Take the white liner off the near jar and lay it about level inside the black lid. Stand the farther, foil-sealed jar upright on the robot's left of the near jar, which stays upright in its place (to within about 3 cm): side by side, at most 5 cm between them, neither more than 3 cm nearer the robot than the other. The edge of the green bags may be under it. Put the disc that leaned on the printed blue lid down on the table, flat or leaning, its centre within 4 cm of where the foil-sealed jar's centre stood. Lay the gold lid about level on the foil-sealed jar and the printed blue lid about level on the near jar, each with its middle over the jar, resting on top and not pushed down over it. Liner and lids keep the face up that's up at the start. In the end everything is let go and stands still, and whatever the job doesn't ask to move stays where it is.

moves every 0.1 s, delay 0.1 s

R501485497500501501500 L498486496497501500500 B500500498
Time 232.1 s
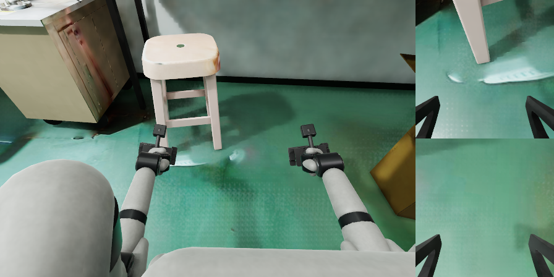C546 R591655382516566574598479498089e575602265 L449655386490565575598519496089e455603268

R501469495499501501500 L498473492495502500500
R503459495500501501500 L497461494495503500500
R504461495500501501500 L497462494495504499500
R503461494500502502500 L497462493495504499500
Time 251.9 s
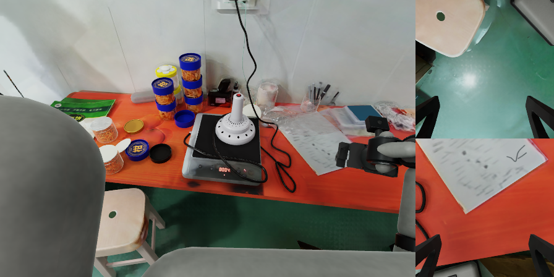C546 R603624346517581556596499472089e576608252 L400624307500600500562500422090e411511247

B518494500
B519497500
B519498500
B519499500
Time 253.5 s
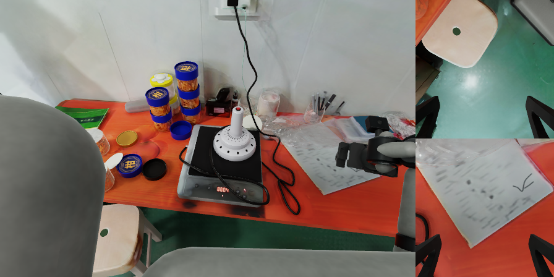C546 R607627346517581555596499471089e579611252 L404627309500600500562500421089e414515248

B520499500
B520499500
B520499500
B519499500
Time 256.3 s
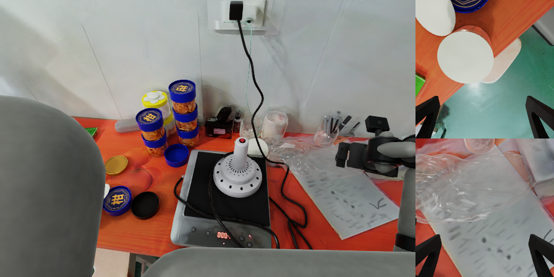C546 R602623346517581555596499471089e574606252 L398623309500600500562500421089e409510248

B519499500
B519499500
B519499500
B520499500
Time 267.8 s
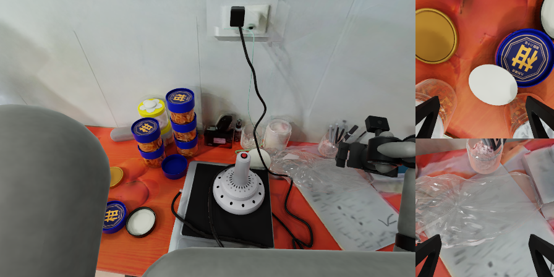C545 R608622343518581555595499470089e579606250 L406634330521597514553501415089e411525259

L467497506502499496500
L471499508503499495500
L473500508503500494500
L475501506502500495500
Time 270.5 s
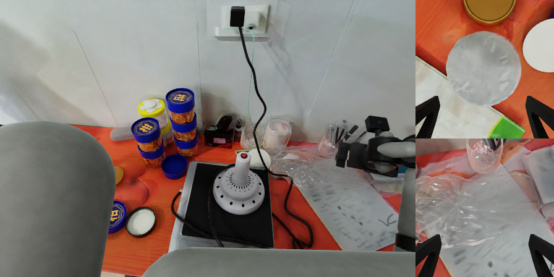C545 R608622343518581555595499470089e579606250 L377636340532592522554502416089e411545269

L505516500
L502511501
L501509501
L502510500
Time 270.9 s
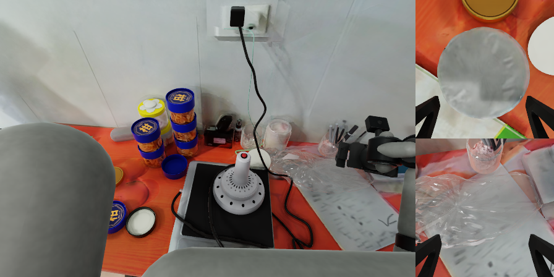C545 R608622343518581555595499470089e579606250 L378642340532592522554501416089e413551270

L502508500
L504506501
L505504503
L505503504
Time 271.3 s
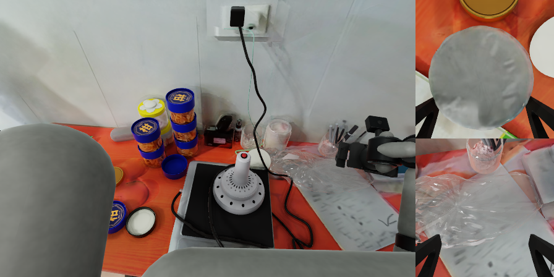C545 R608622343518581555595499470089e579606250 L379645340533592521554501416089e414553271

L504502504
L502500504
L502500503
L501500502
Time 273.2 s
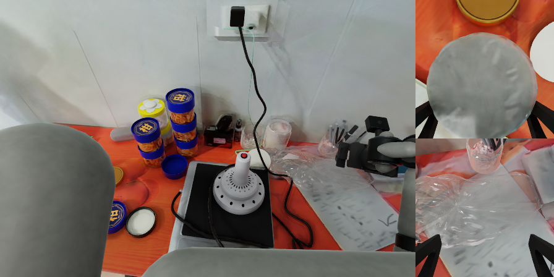C545 R608622343518581555595499470089e579606250 L381646341533592521553500415086e414553271

L498489493500499500494
L497477488500498500504
L493475481501498501500
L490479479502498501500
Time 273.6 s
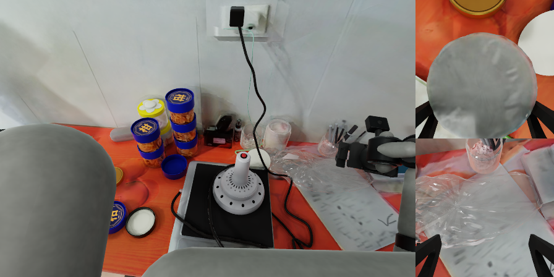C545 R608622343518581555595499470089e579606250 L379643335533592520555498417086e412549268

L491486475501498500500
L492495472501498499500
L491500472501498499500
L489501473
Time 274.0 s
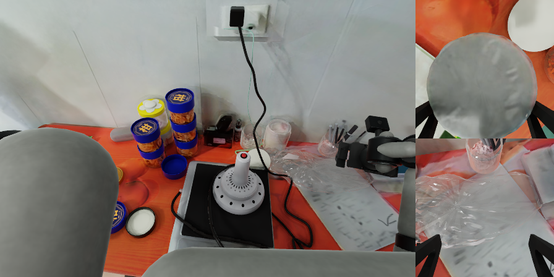C545 R608622343518581555595499470089e579606250 L373638325532592523559500419086e410540263

L491500471500497500500
L491499465500495500500
L493499465500496501500
L505499471501498500500
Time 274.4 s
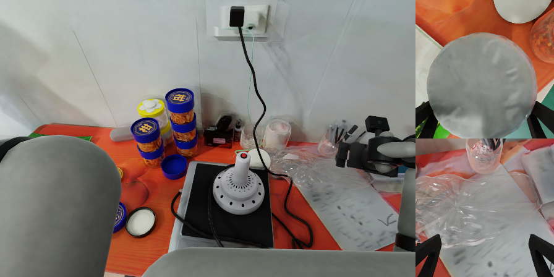C545 R608622343518581555595499470089e579606250 L367639311530593523563500422086e409537260

L514500473502498498500
L515500474
L510499484501499499500
L510504493501498499500
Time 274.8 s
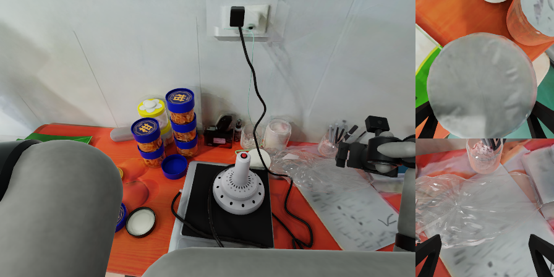C545 R608622343518581555595499470089e579606250 L369639299529593524565500424086e409533257

L512508496
L514511493
L513510495501499498500
L512508498
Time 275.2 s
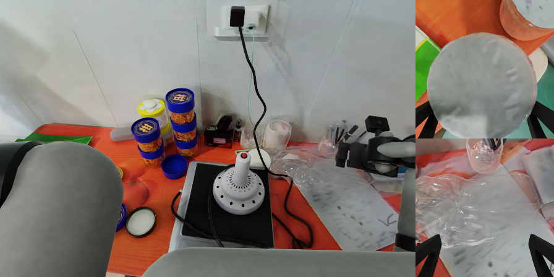C545 R608622343518581555595499470089e579606250 L370641295528593525567500425086e409532256

L512508501
L512508503
L511509504
L511510504
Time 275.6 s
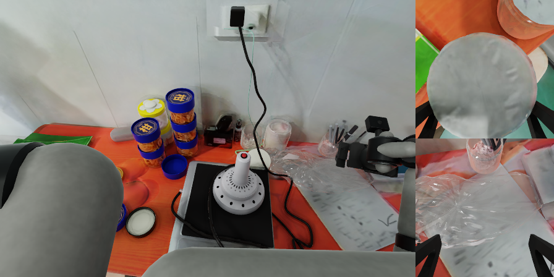C545 R608622343518581555595499470089e579606250 L371644294528593526567500426086e409533256

L509508503
L505504503
L504501502
L503500503
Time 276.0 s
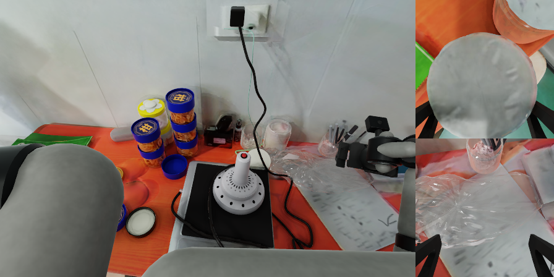C545 R608622343518581555595499470089e579606250 L373646294529592526568499426086e409535257

L503500503
L503500502
L502500502
L503500502
L503500502
L503500501
L503500501
L502500501
hold
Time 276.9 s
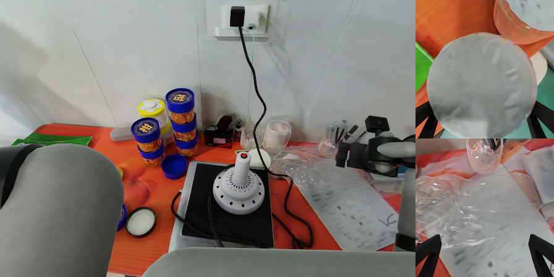C545 R608622343518581555595499470089e579606250 L373646295529592526567500426086e409535257

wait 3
L501499500500500500514
L501499500500500500506
hold
hold
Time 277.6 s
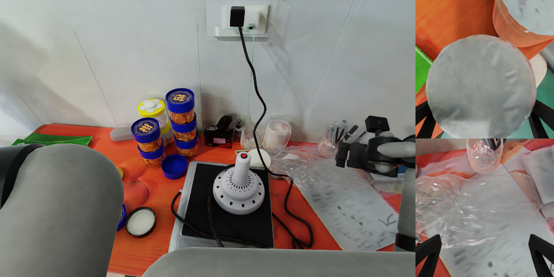C545 R608622343518581555595499470089e579606250 L374646295529592526567500426089e409535257

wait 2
L495491496
L492483492
L495468499
L503459509
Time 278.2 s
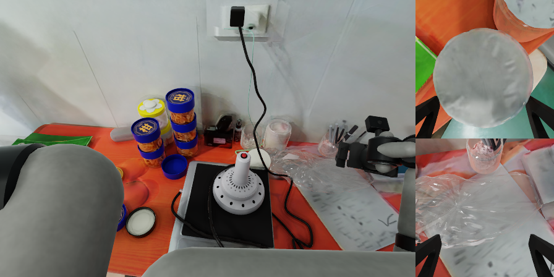C545 R608622343518581555595499470089e579606250 L372643294529592526567500426090e409532256

L509465526
L511477531
L517487531
L514492521
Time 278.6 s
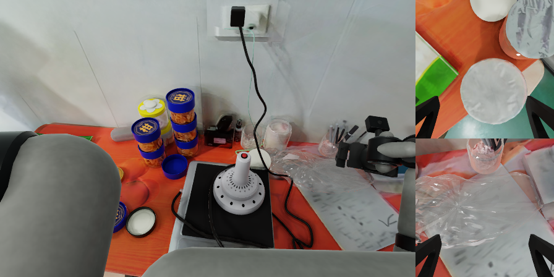C545 R608622343518581555595499470089e579606250 L376632302528592527568501427090e410522255

L511497523
L514506525
L521509534
L516506524
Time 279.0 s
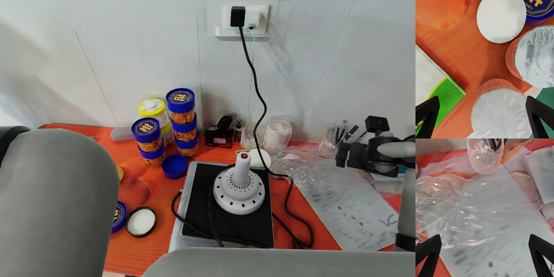C545 R608622343518581555595499470089e579606250 L381632312528592526568500426090e410522255

L514505523
L514507527
L520508537
L516507526
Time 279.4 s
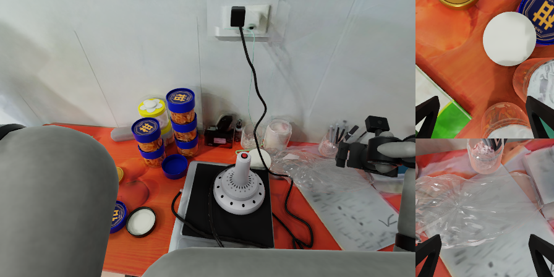C545 R608622343518581555595499470089e579606250 L387635322528592526568500426090e410526257

L514507524
L513508527
L517508535
L511506523
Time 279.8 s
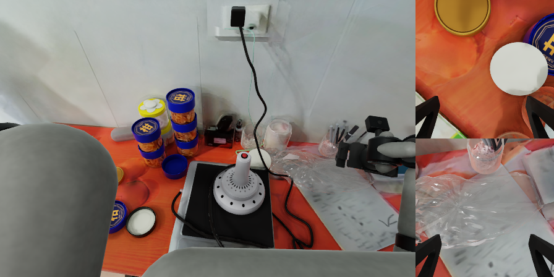C545 R608622343518581555595499470089e579606250 L394639332529592526567500426090e409532261

L508508521
L504511523
L508511526
L506509516
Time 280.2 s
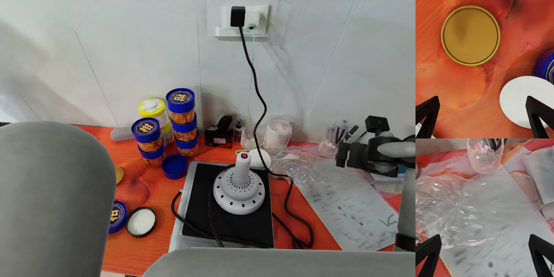C545 R608622343518581555595499470089e579606250 L400643343529592527566501425090e410539265

L501509511
L497509509
L498509508
L500508506
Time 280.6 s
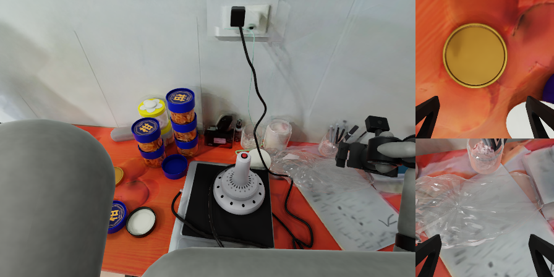C545 R608622343518581555595499470089e579606250 L404646348530592527566501425090e412545268

L497507504
L495506502
L495505501
L495505501
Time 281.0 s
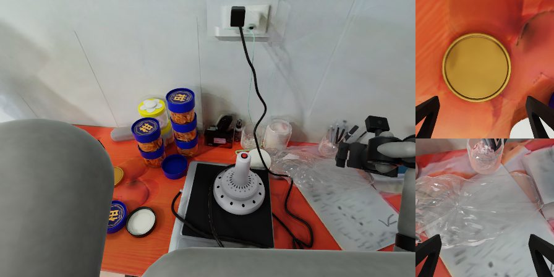C545 R608622343518581555595499470089e579606250 L406649351530591527566501425090e413548270

L495506501
L495505500
L494503498
L492501497
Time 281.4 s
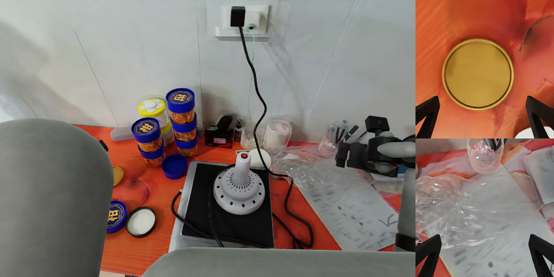C545 R608622343518581555595499470089e579606250 L407650353530591527566501425090e414550271

L491501496
L491501496
L492501496
L494500497
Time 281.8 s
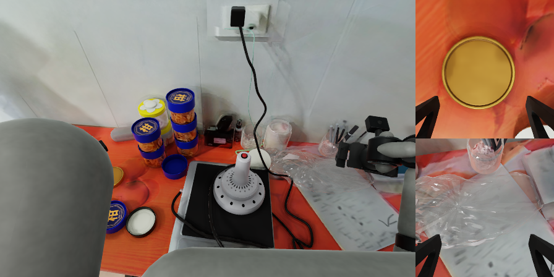C545 R608622343518581555595499470089e579606250 L406651352530592527567500425090e414551271

L497499499
L498499499
hold
hold
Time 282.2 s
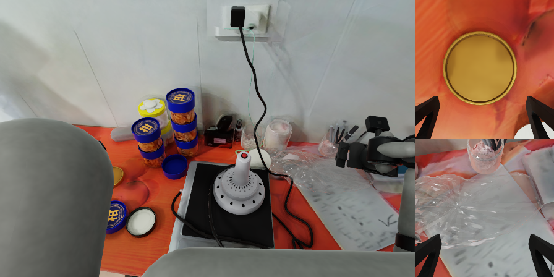C545 R608622343518581555595499470089e579606250 L405651352529592526567500426090e414551271

hold
L501506502
L501512503
L503514503
L505510501
L505509500
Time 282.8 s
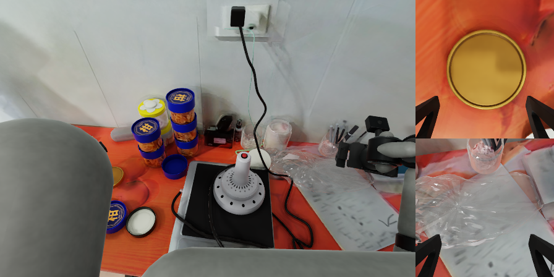C545 R608622343518581555595499470089e579606250 L405654353528592527568500426090e415554273

L503507502
L504508501
L505507500
L505505502
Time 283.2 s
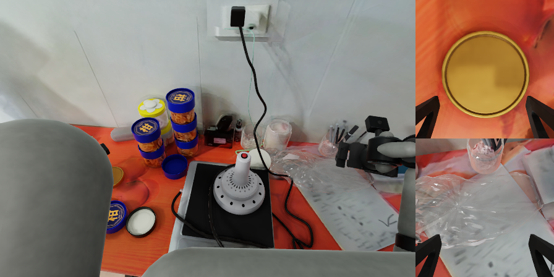C545 R608622343518581555595499470089e579606250 L406657354528592527568500426090e416556274

L505504504
L506504503
L504502502
hold
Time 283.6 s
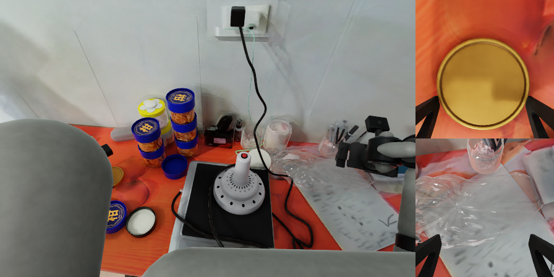C545 R608622343518581555595499470089e579606250 L407658355529592527567500426090e417558274

hold
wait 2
L501500500500500500495
L501500500500500500495
L501500500500500500492
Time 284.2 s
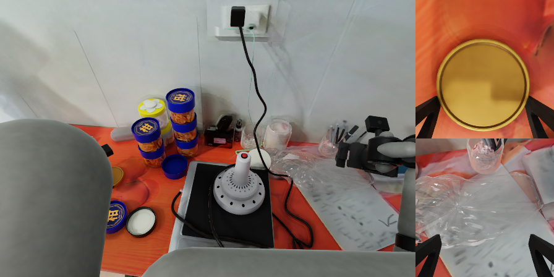C545 R608622343518581555595499470089e579606250 L407658355529592527567500426087e417558274

L501499500500500500492
L501499500500500500495
L500499500500500500495
L499486497500500500506
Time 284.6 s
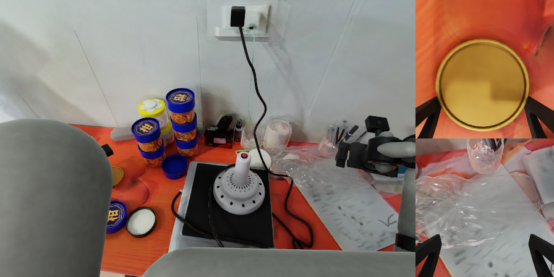C545 R608622343518581555595499470089e579606250 L407658355529592527567500426086e417557274

L497473494
L492460485
L488452482
L482457470
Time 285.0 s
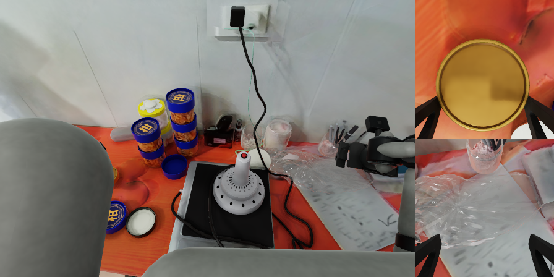C545 R608622343518581555595499470089e579606250 L405649349529592525568499426086e413548270

L480464464
L484476465
L486485468
L491490472
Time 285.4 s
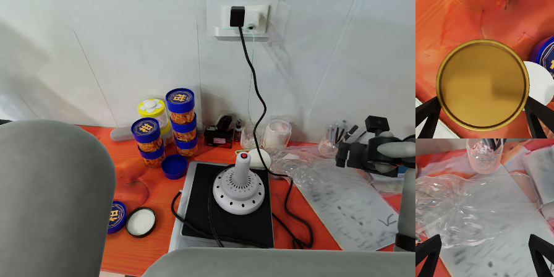C545 R608622343518581555595499470089e579606250 L394637336527593526568501426086e410533262

L493494469
L491493469
L490492471
L490493470
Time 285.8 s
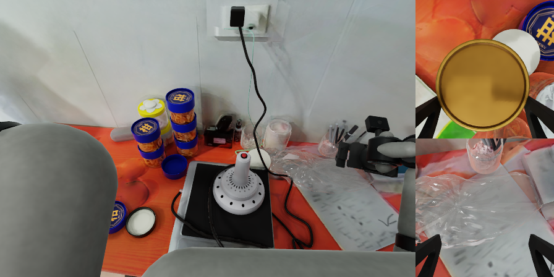C545 R608622343518581555595499470089e579606250 L388634324528592526567500426086e410526258

L488493469
L485493469
L481493468
L479494466
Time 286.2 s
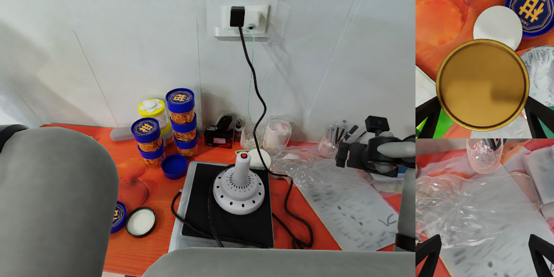C545 R608622343518581555595499470089e579606250 L384632313530592526566500425086e410522255

L481495467
L488496481
L491501485
L493505486
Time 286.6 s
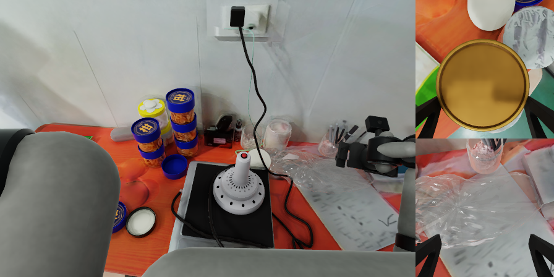C545 R608622343518581555595499470089e579606250 L378631303529592526566500425086e411521254

L491508482
L495507486
L496505490
L496503493
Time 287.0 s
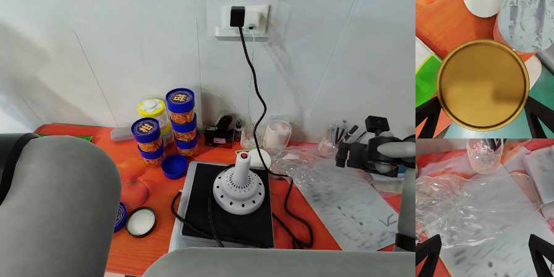C545 R608622343518581555595499470089e579606250 L375633298529592526566500425086e410523255

L498505496
L499506498
L500507499
L499507500
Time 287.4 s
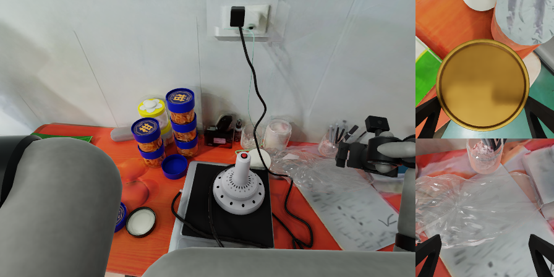C545 R608622343518581555595499470089e579606250 L374636296529592525567499425086e410525255

L499505500
L498502500
L498499501
L497499501
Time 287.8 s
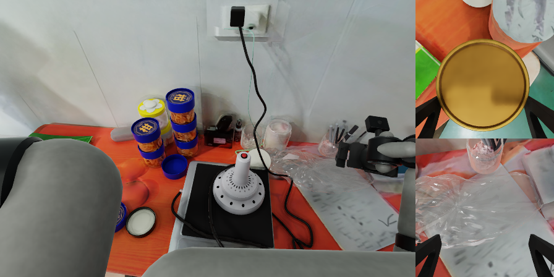C545 R608622343518581555595499470089e579606250 L375638295530592525567498426086e410527255

L498499502
L498499502
L499499502
L499499501
